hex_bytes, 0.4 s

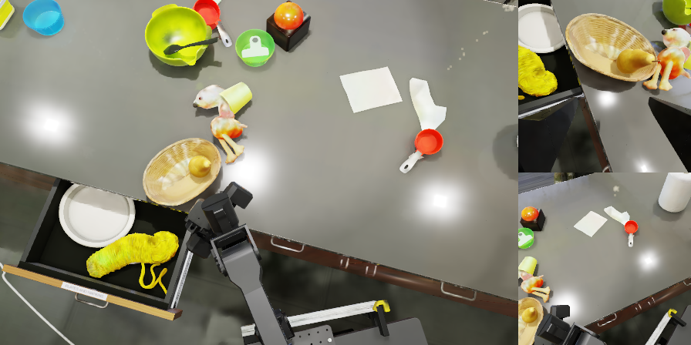R -116 887 160, -37 76 53, 59 -25 77, 85. Camera 1011, 0 96 27, 100 0 0

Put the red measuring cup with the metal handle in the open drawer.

4F7D136CE4C4727CA4015
